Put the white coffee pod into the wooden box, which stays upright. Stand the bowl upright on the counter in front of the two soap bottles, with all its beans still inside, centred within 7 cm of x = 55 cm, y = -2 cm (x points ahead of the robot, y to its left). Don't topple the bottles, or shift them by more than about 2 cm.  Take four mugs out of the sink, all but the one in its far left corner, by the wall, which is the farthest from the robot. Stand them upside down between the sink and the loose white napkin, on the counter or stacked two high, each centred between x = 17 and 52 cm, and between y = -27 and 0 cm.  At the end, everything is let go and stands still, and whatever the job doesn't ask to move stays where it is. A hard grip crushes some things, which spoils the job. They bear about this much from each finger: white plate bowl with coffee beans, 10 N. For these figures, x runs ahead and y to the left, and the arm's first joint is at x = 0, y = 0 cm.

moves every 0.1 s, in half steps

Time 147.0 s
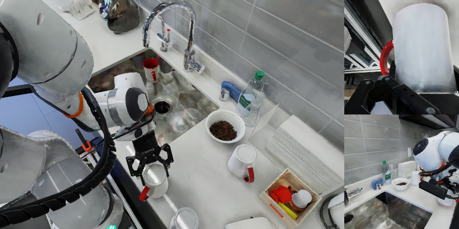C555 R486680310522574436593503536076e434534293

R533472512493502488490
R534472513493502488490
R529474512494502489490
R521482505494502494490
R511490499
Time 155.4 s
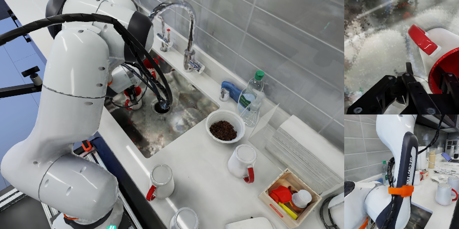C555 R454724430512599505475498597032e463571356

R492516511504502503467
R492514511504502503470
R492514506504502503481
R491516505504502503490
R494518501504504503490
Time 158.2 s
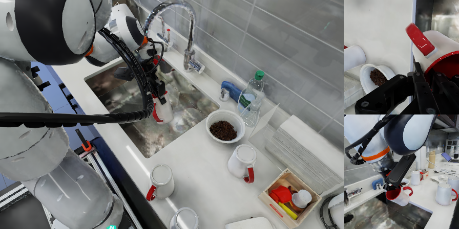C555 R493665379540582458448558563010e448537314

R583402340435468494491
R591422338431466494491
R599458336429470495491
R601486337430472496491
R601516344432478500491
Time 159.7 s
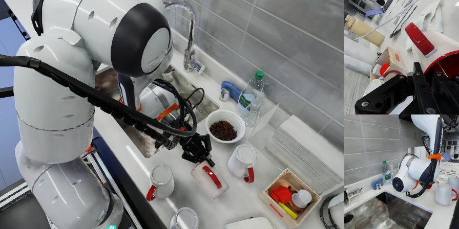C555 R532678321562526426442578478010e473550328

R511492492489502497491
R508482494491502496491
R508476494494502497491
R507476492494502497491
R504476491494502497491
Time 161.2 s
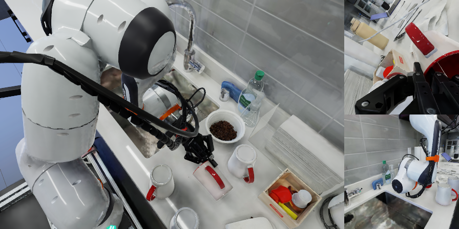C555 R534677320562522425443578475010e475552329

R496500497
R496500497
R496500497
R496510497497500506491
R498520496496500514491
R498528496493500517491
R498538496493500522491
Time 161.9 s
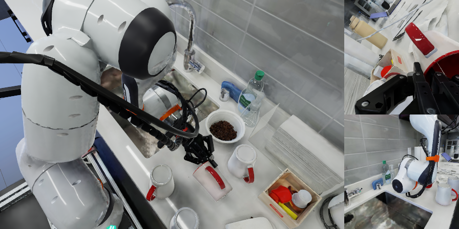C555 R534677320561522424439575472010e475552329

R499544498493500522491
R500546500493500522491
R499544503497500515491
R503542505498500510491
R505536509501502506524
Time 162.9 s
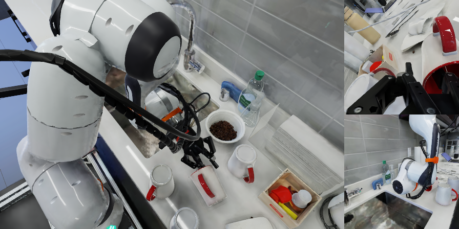C555 R534682319560525424433567469033e477554330

R504526507
R502522504
R501518502
R500510500
R500504500
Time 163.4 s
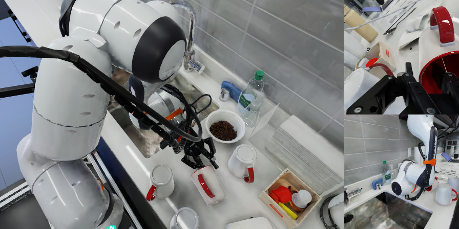C555 R534685320559526423431566470033e479556331

hold
R487490518
R475482538
R460462557510500497500
R451440574516502496500
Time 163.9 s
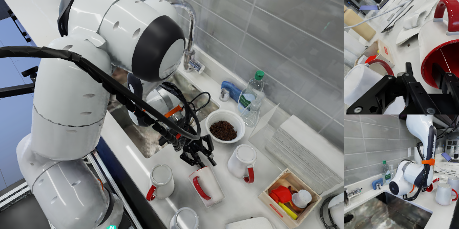C555 R532685324557528423431567473033e478555331

R458418561532510492500
R468404542545518492500
R483414511559530491512
R491426482566540492512
R493442461570546495518
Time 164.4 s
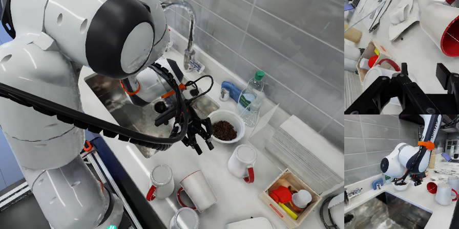C555 R529674333546550427431572506046e466544320

R493452452570550495508
R490458451570550495516
R487460455570550495508
R486464457569552497514
R486466457568552500507
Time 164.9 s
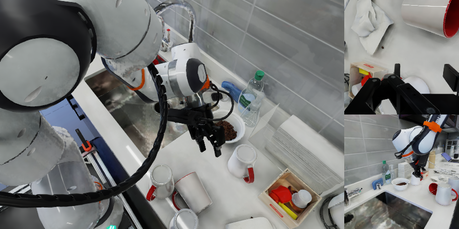C555 R531668327524580444445558560067e452535303

R487474455565554504512
R489480454562556506506
R491490453558560510510
R493498454556560516505
R495508453552562520508
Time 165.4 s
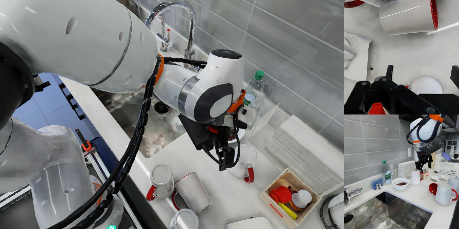C555 R533665320502597475475525594082e445534293

R498516454550562526500
R502522453544564531506
R511526456542562537500
R517534455537562544500
R519540456533560550500
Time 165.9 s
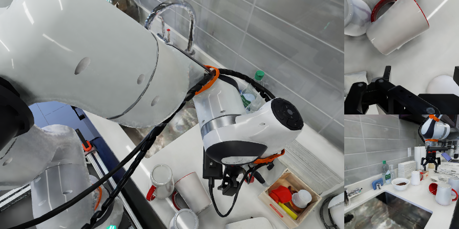C555 R535668310481598509517495598088e452535290

R524546456532558556500
R525550457531558558500
R528552458532556560500
R529552460533556562500
R527552465532554560500
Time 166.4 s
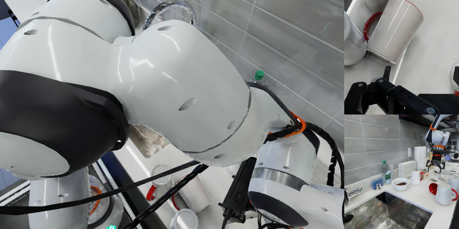C555 R540675300461583540558488581088e475542292

R527550470531552558500
R521544480528544553500
R515536490524538549500
R507524505518528542500
R500514518513520536500
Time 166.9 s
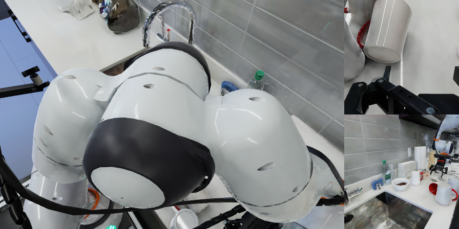C555 R543684293456565562579495561088e495555288

R497504524510512527500
R497496524506506520500
R496490522505504513500
R495486521504502512500
R494484519503502510500
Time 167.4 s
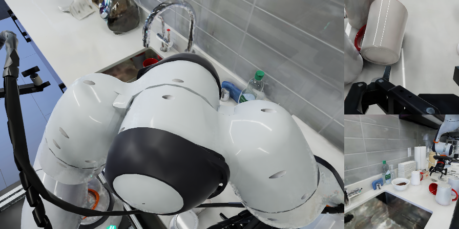C555 R543685294454561565581498559088e499558288

R492486520503502510500
R493490517502502508500
R495494512503502505500
R497496506
hold
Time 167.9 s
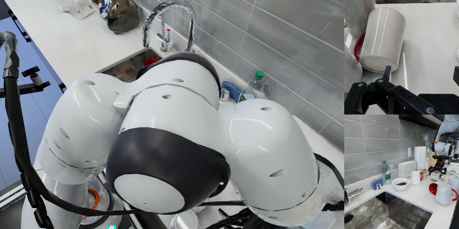C555 R542683297453558566582501558088e499559288

hold
hold
hold
hold
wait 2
R490494503488498502500
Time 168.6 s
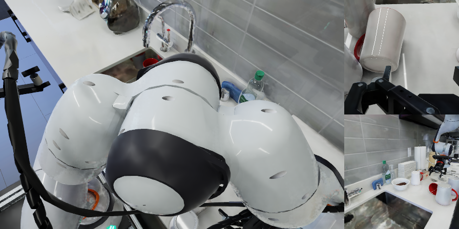C555 R542683297453558566582501557088e498558288

R480488506477498503500
R461482512458496506500
R441476513443492508500
R421476517434490508500
R409478517429490506500
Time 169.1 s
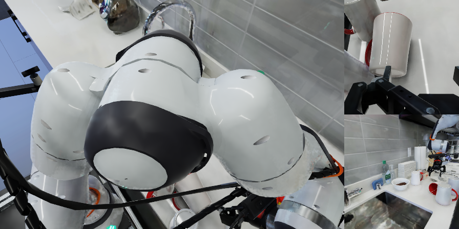C555 R537682299447569549580522556088e492552293

R409488512437492504500
R414496505445494502500
R428502497459496499500
R442506490468496499500
R459504488480496497500
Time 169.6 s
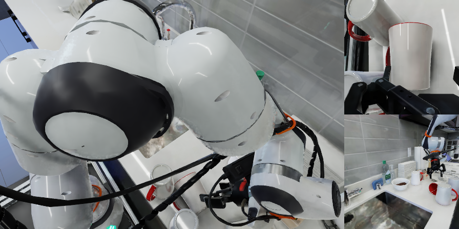C555 R526681302442577527577541549088e481545298

R475502486486496496500
R484500486492496493500
R486500487493496495500
R486500487494496494500
R487500489494496494500
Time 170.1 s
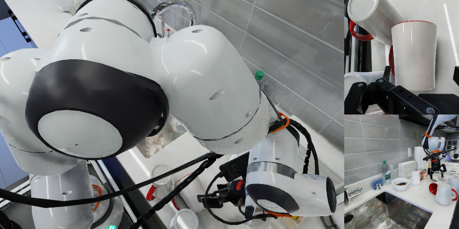C555 R525682301442578524577542548088e480544298

R489498492495496496500
R492496498
R496496500
hold
hold
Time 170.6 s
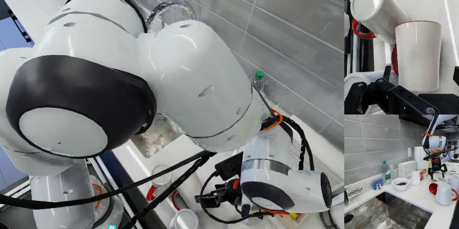C555 R523681301443579522577541549088e477543298

R503504496
R503504496
R502504499
R502504499
R502504499
R502504499
R502504499
R491520505503500501500
R480534509
R471546513
R464552521507500501500
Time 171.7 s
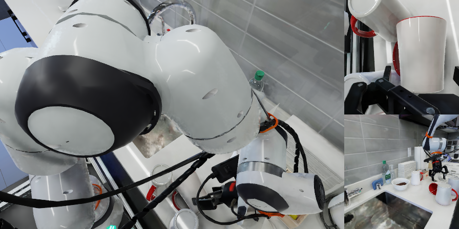C555 R521685300443579521577543548088e479543298

R465552528507500501500
R468548529509500500500
R473542526508500498500
R477536526508500498500
R483526523508500498500
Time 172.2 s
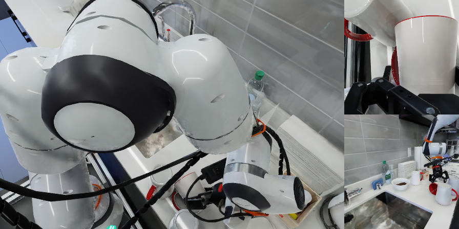C555 R515693302442579521576544548088e481545300

R488518520508500498500
R492512518508500498500
R493508517508500498500
R495504516508500498460
R497504515508500498460
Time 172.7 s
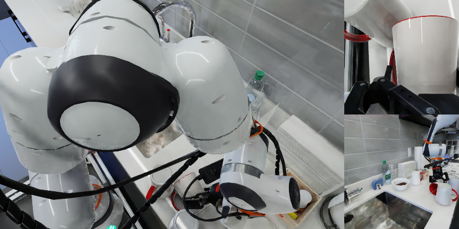C555 R514694303442579521577543548082e482546301

R495502516508500498460
R494502514508500498460
R494502514508500498460
R494502514508500498460
R494502514508500498490
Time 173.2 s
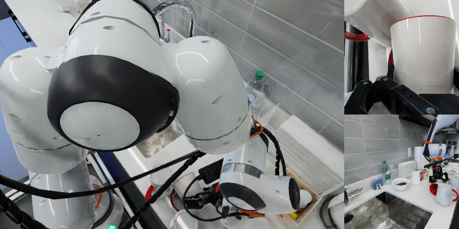C555 R514694303442579522577543548079e482546301

R496502514506500499490
R496502514
R496502514
R503480519
R510458524
R520424528491498487490
R529390530476498476490
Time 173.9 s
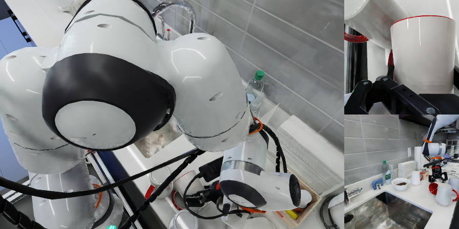C555 R516692305444580520577542549079e479544300

R538376534456496464490
R540374537446494454490
R544400545441494448490
R548426547440496446490
R552454547438496447490
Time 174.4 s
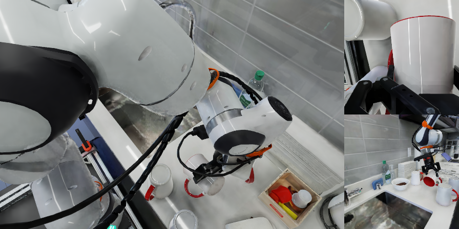C555 R525676312467594487584535540079e460536297

R560470545438496447490
R557482542436496448490
R553486544435496446490
R537490544435494446490
R522494545435494446490
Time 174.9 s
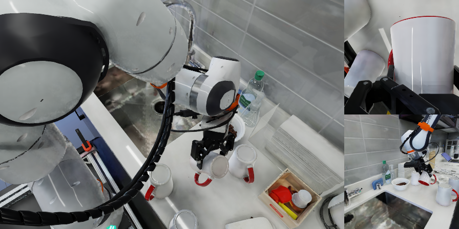C555 R530675321498587450591522535079e459537303

R491498543433496447490
R468502542433496447490
R455506540440496451490
R452508537443494453490
R464508530453494459490
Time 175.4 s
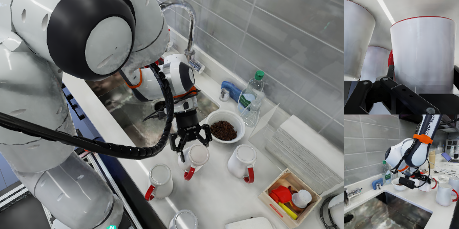C555 R517680328521561424594509533079e462542319

R477508526460496463490
R497508520468496469490
R512508514473498476490
R523500513481498481490e505534556
R528490510487500484490e499522537
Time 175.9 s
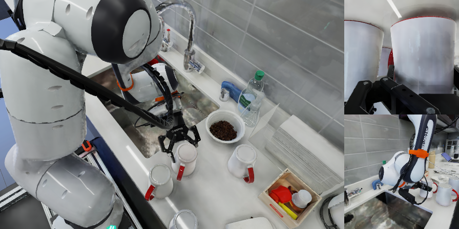C555 R512685329529547416594504534079e465549332

R528480510491498487490
R525474509494500489490
R524472507494500489490
R523472506494500489490
R519476506495500491490
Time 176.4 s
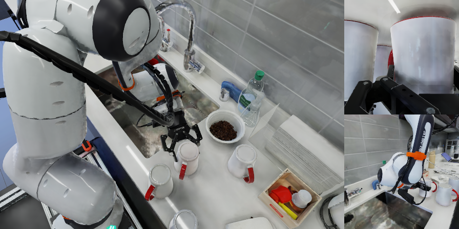C555 R514684330530544415594501534079e464550335

R514484504497498495490
R506492503
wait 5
R498510496
R500518496
R500524496
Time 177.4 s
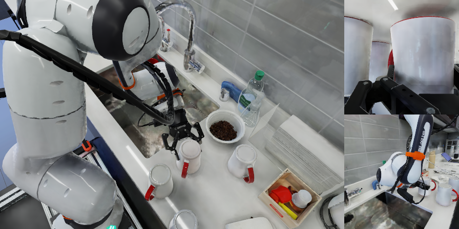C555 R515683331532542415594499535079e464551335

R501530497
R500532500e494516526
R502532504e488516529
R501526506503500501514
R495520507504502503508
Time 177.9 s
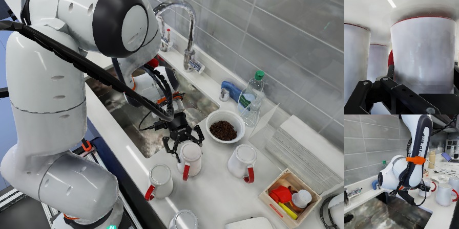C555 R516685330534540415593499536082e463553338

R493516508505504504508
R492516506505504504500
R491516505505506504500
R491516505505506504500
R491516505505504504500
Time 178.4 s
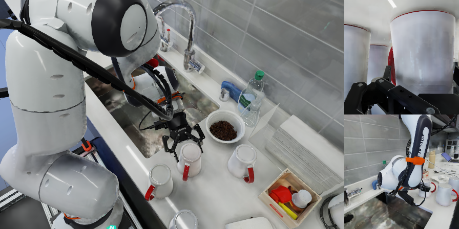C555 R516685330533540415594498535087e463553339

R494516506503502505500
R496512502
R498508501
hold
R492490520
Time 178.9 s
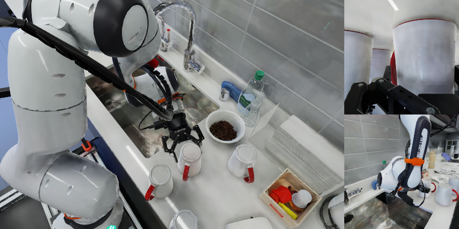C555 R515687331531542415594500534087e463553340

R485478540
R477454560
R474432570
R473398564e453464471
R475370552e449450450
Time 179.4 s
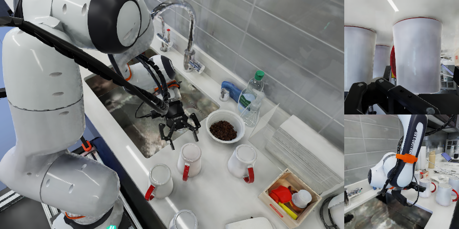C555 R512680341531542415594500535087e459552339

R480364535
R484370525
R490396510
R492420502
R494448494
